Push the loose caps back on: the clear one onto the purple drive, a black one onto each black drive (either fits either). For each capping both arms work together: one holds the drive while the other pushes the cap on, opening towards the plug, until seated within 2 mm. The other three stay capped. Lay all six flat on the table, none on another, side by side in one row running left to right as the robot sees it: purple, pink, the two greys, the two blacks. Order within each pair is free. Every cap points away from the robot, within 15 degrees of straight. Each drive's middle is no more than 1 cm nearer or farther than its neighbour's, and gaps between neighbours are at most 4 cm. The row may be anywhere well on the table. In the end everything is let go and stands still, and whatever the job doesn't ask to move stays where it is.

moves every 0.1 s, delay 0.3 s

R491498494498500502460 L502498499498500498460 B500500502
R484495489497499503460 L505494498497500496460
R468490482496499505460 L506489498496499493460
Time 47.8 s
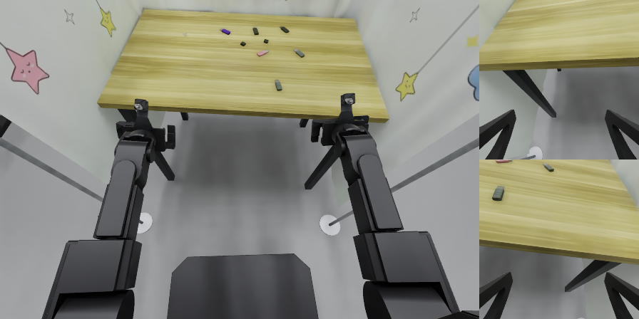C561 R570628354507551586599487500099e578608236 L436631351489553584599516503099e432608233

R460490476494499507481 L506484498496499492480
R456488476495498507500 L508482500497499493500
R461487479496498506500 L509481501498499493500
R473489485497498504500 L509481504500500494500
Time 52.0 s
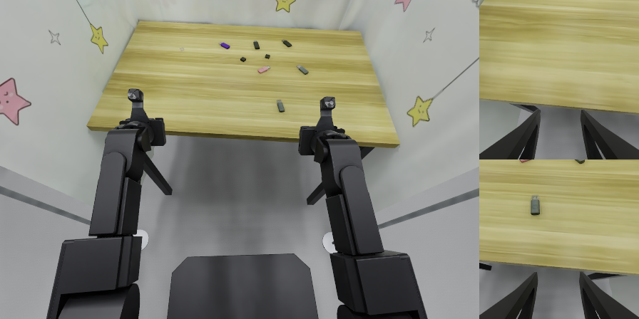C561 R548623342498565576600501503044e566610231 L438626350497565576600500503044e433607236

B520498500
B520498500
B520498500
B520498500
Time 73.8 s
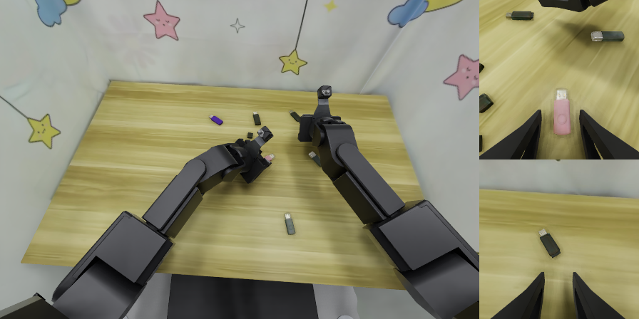C561 R555628349497565576600500503030e597600248 L523636321564564543556499417042e440606244

L500502499
L500502499
L500502498
hold
hold
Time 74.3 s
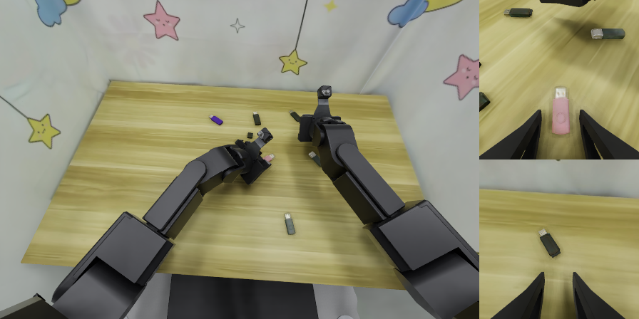C561 R555628349497565576600500503030e597600248 L523637321564564543556500417042e440606243

hold
hold
hold
L500499500500500500460
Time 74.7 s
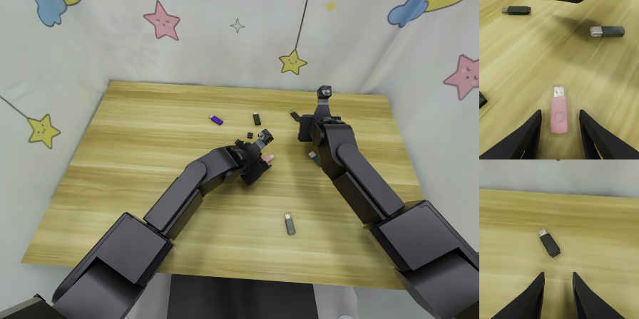C561 R555628349497565576600500503030e597600248 L524637321563565542556500417042e440606243

L500499500500500500460
L500499500500500500473
L500499501500500500484
L500499500500500500484
L500499500500500500484
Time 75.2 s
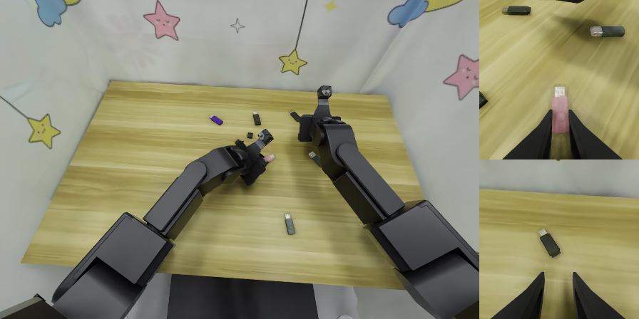C561 R555628349497565576600500503030e597600248 L524637321563565542556500417017e440606243

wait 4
L500490501
L500480501
L495474502502493499490
L491471504503487498490
L484481500502481498490
L482488500501476497490
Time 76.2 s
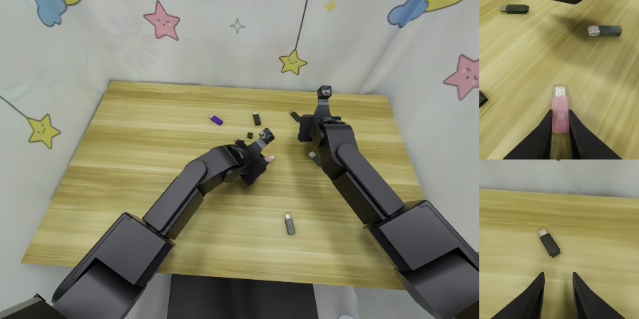C561 R555628349497565576600500503030e597600248 L522633321560566544559500419017e441607241

L483490498500474496490
L482491499501474497490
L482490501502475497490
L480492501501474497490
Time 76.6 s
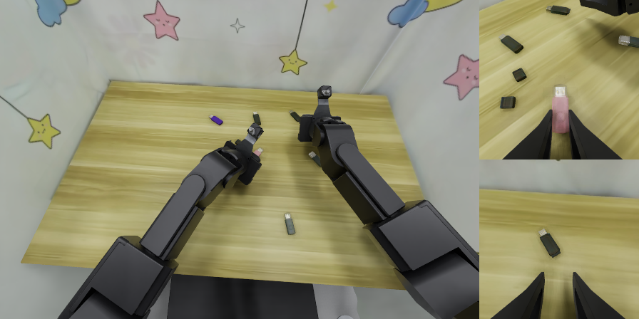C561 R555628349497565576600500503030e597600248 L513631320542567562582502442017e445609230

L479493501500474497490
L480494500500474497490e525501486
L484496501501478498490e518500495
L490498501501484500490
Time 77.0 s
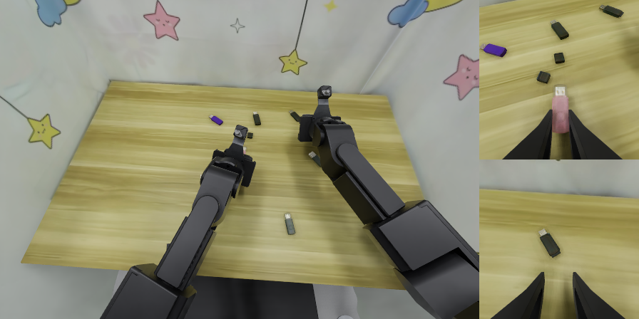C561 R555628349497565576600500503030e597600248 L504630320517566574597502476017e455611220

L500507499500492499490
L504517498499498498490
L499520498e487500507
L497518498e484500510
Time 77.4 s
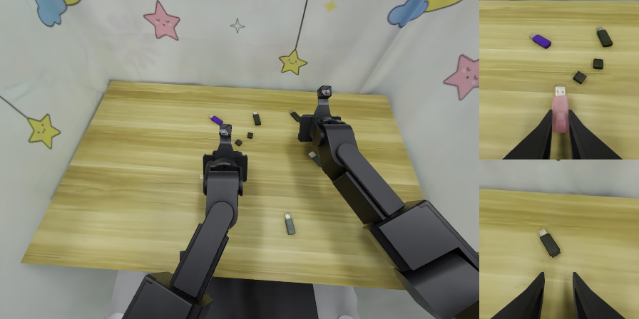C561 R555628349497565576600500503030e597600248 L497628321498563578600501501017e460612217

L499512502500502503490
L501507506
L503501507
L502498507e496500511
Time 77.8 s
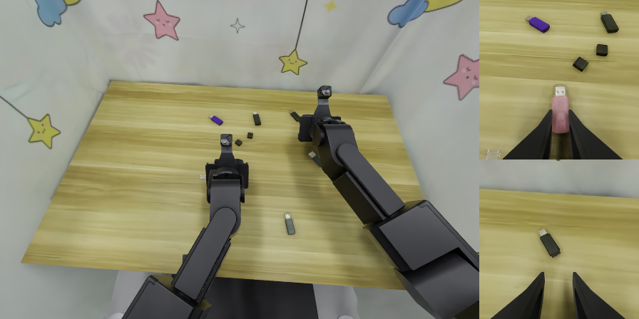C561 R555628349497565576600500503030e597600248 L496636318498565576600501502017e459612217

L502497507e496500511
L501497508
L499497507
L499497507
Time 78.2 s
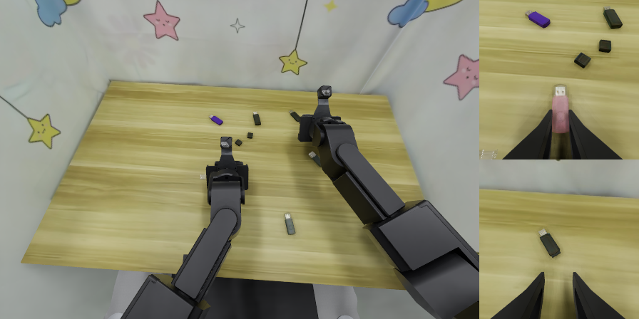C561 R555628349497565576600500503030e597600248 L498637318498565576600500502017e458612218

L499497506
L499498504
hold
hold
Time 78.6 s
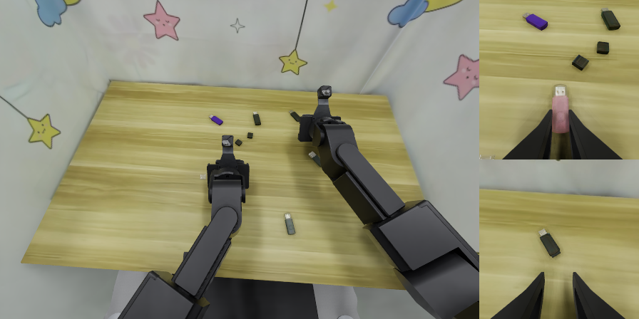C561 R555628349497565576600500503030e597600248 L497637320498565576600501502017e457612219

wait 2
Re490507493
Re478513486
Re469517483
R497502499e466516484
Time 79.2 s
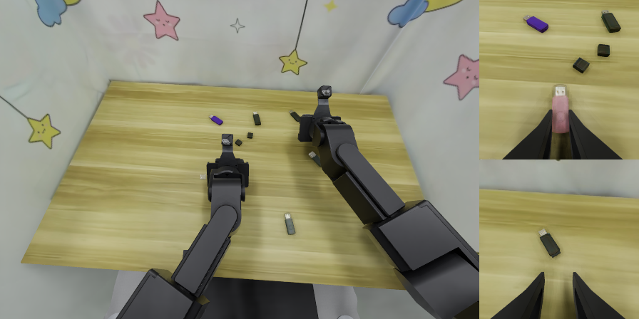C561 R556627349497564577600499504030e595601247 L497637320498565576600501502017e457612220

R503501500e464515484
R506502499e461515484
R502505497
R501506496
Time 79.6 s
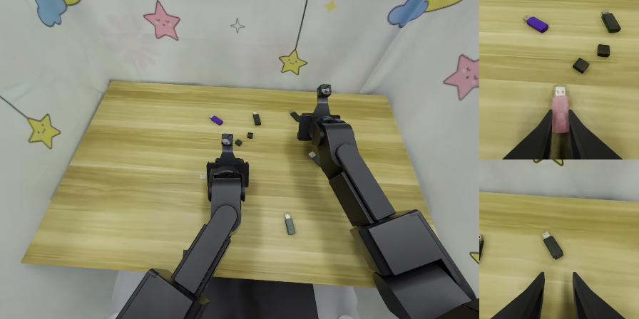C561 R555626350497563578600501504030e587605242 L497637320498565576600501502017e457612220

R502504497
R503502498
hold
R497500500
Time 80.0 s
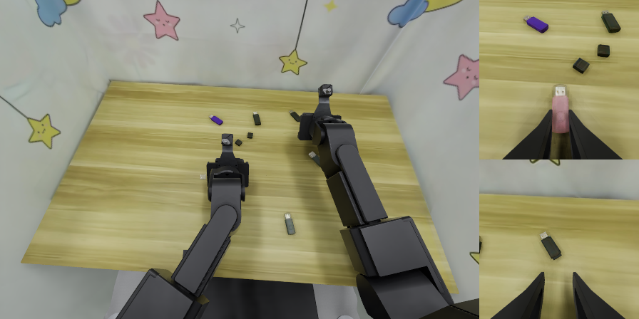C561 R556627350497564577600501503030e582607240 L497637320498565576600501502017e457612220

hold
hold
hold
hold
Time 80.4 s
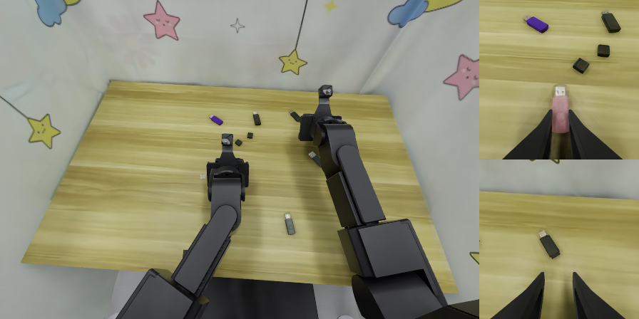C561 R556627349497564577600501503030e580608239 L497637320498565576600501502017e457612220

hold
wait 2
R502500494500497500515 L500500500500500500526
R503500487500495500515 L500500500500500500526
R506499479500493500509 L500500500500500500523
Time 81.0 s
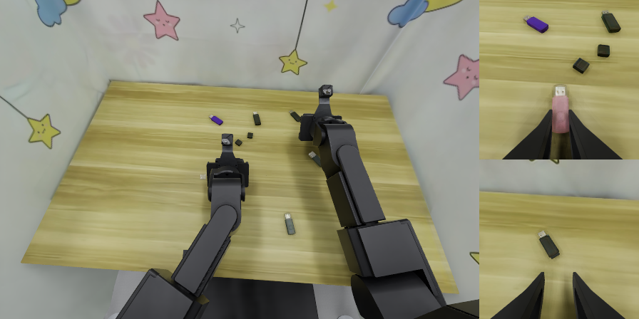C561 R556627349497564577600501503030e580608238 L497637320498565576600501502017e457612220

R511495477501491500500 L500500500500500500505e492499507
R514492473502489499500 L500491500e490499510
R514492468502487499500 L500482501
R512493467502487499500 L503475505
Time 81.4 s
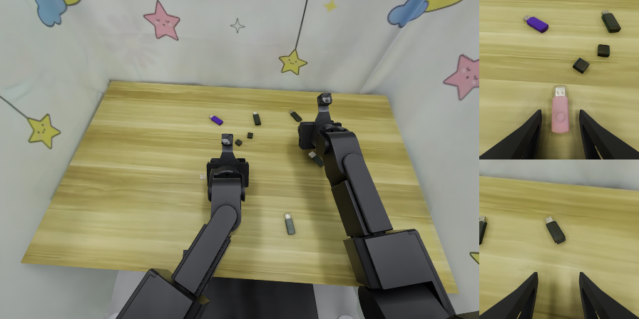C561 R555630342488566575599502514044e585607232 L497637320498565576600500503042e456612220

R513493469502488499500 L507472509502500498500
R509492475501489500500 L514478523503501498500
R509493479501491499500 L522485534503502498500e509496539
R506496487502494499500 L532493545501503498500e516492552
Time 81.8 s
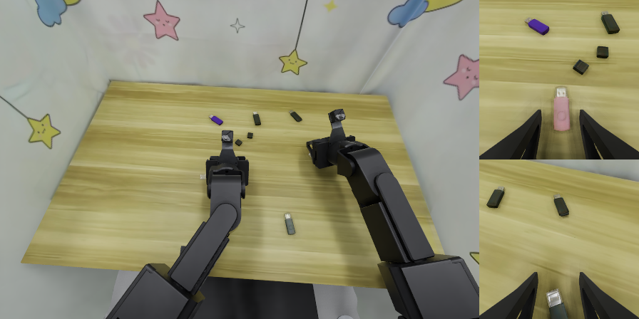C561 R559630329475565572595502532044e597604222 L497633321497567574600502501042e455611226

R504501491502496500500 L535497551500505500500
R502505496 L535499551499504499500
R503508499 L534501549499503499500
R503511499 L527503540498502499500
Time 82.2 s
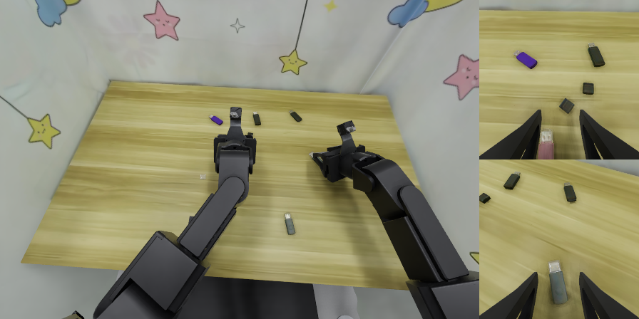C561 R561630323469564570592501540044e604600216 L505628338501564577600502497042e458608241

R502511499 L520505533e512480540
R502507499 L512510520498500500500e505485528
R500503499 L509512512500502503500
L504519501
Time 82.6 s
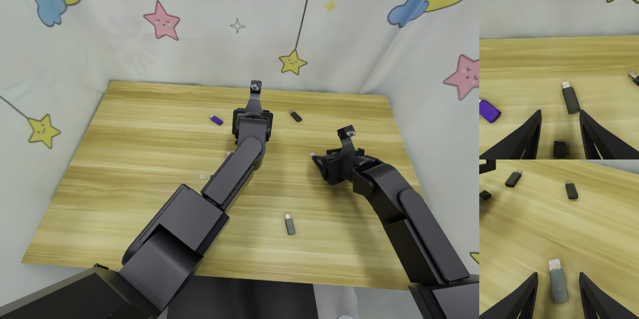C561 R562633323468563571592501540044e604600215 L515628356506565576600498494042e465603258

L504522496
L506511496e501498503
L507505495e500498503
L505498499
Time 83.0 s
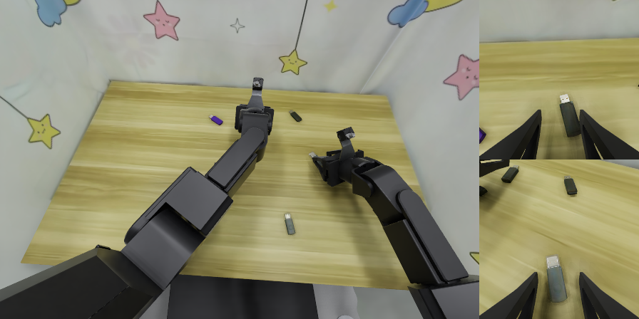C561 R562634322468564570592501540044e604600215 L516633360505564577600502491042e466599264

L500498501
hold
hold
hold
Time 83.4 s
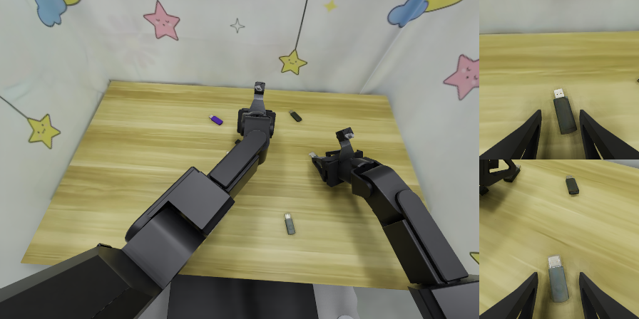C561 R562634322468564570591501540044e605600216 L517634359506565576600500491042e466599265

R500502500 L503501500
R500504499 L505502500
R501507498 L506505500
R501509497 L506506499
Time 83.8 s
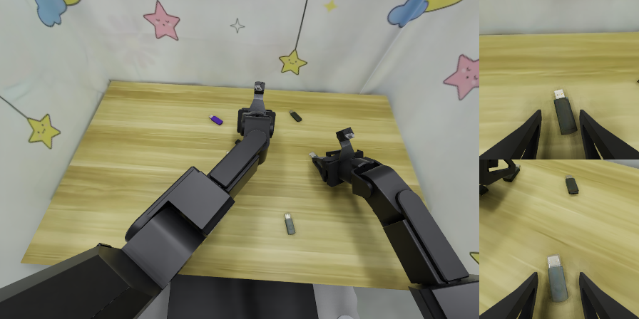C561 R562633322468563570591501541044e605600215 L517634359506564576600500492042e466599265

R501510496 L507506499e500495508
R500510496 L508506498e499495509
R500507497 L505501501
R500504498 L499504500
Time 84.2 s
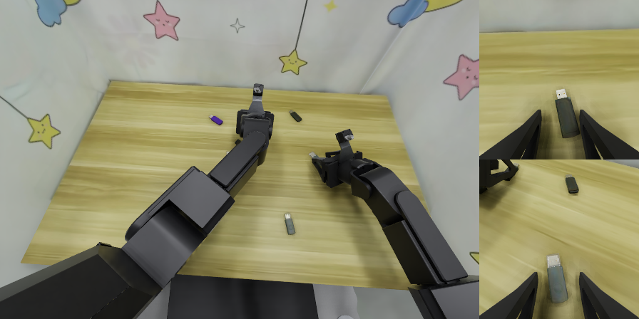C561 R562635322468563571591501541044e605600215 L518637358506566575600498494042e466599266

R500502499 L498504499
R500502499 L499502499
R500502499
hold
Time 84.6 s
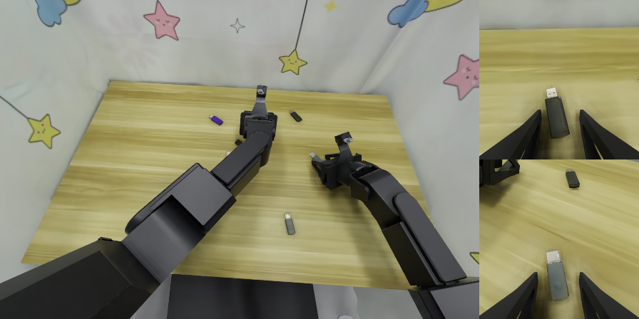C561 R562637322468563570591501541044e605600215 L519637359506565576600500492042e466597267

hold
hold
R500500500500500500460 L498501500500500500460
R500500500500500500460 L496501500500500500460
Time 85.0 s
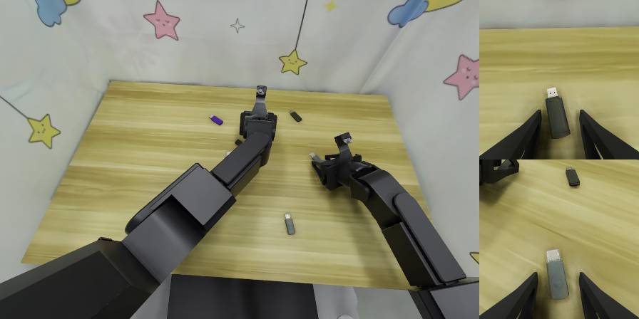C561 R563637321468564570591501541044e605600215 L519637359506565576600500492042e466597267

R500500500499500500471 L496500500500500500473
R500500500500500500484 L498500499500500500483
R500499500500500500484 L498500499499500500483
R500500500500500500484 L498500499499500500483
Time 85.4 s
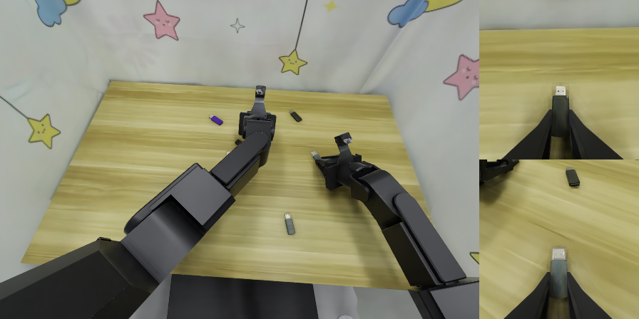C561 R563637321468564570591501541017e605600215 L518637359506564576600500492018e465598267

R499490500 L498490499
R500481500 L499479499
R489474501501502500490 L491474498502508499490e469497506
R480469503502505501490 L485470496503516498490e451497504
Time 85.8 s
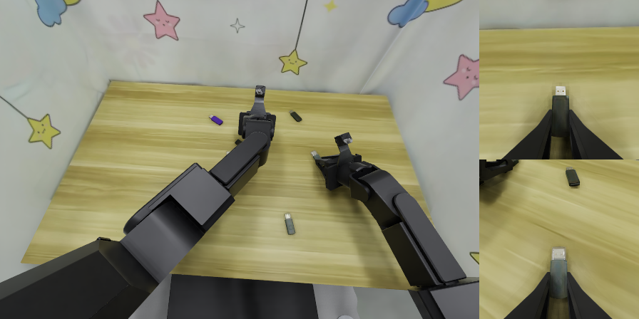C561 R563637321468565570591501541017e604600215 L518637359506566575600500492018e463597267

R457476503503509502490 L466476495504522501490
R439485503504512502490 L461482493504525499490
R423491500503511505490 L459488489503526499490
R425493500502512505490 L459490488503526500490
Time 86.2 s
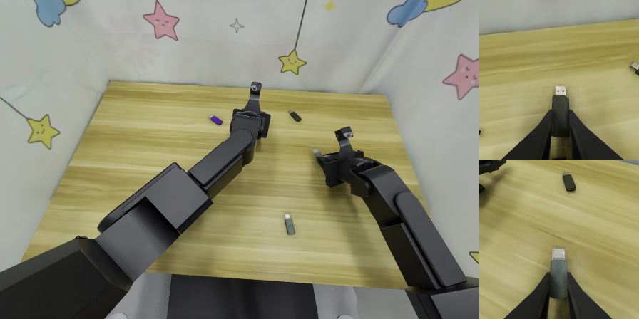C561 R560631321479567572595497531017e596603214 L512631356521567571596500472018e447596267

R436494500501512504490 L460490489503526500490
R439497499500511504490 L460488493503526500490
R454502499499509502490 L459490493502526501490
R461505499499507502490e475501513 L457496493501526502490
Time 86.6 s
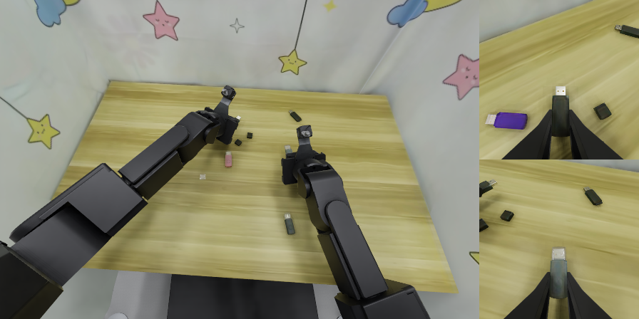C561 R533628321491564577599499512017e571610214 L496631348549565557577498436018e421588265

R479511500500504501490e500501515 L455501493500524502490
R488515502500497498490 L454502495500523502490
R501513505 L464502498500519502490
R502510504 L472503501500514503490
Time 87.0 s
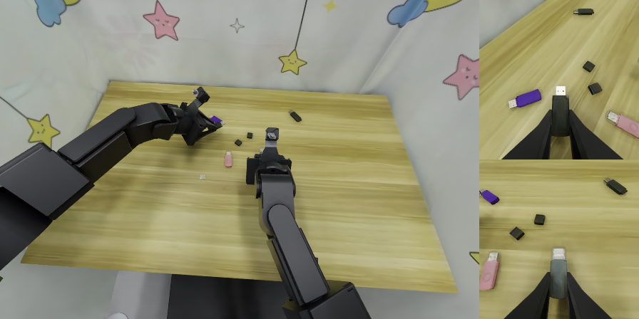C561 R517631318498565576600502501017e555611215 L482627341570563533544499410018e406575267

R501508504e515501513 L493502502500508502490
R502507504e518500515 L506501504500503502490
R501502506502498498490 L516499503
R500500504 L523498503e513508505
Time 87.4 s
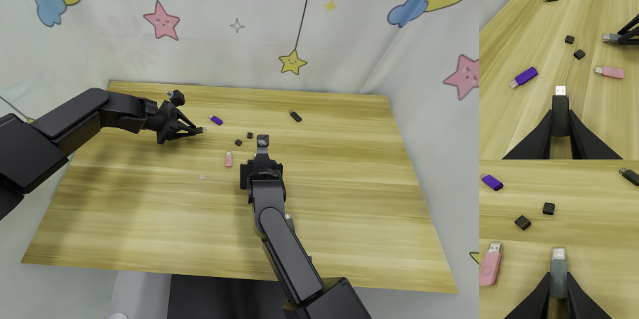C561 R518637318499566575600502499017e558611217 L472627339575564517522500403018e402566272

R500500503 L519497503e511508504
R500500503e507500508 L513496502
R500500503e507500508 L504500501
R500499503 L503501500
